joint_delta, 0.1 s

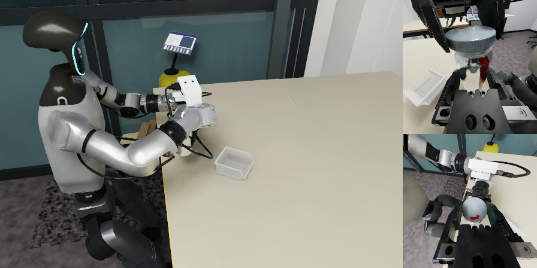R joints -70 -44 43 15 43 30 77, 290 1 183, -19 84 -51, 98 20 -3, 49. L joints -43 25 -21 27 -24 9 -84, 287 -9 110, -17 -97 -19, -99 16 2, 52. Camera 184 -802 689, 16 80 -57, 98 -19 0

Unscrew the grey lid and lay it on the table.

R480499497502505511501459 L488530462494454493525459
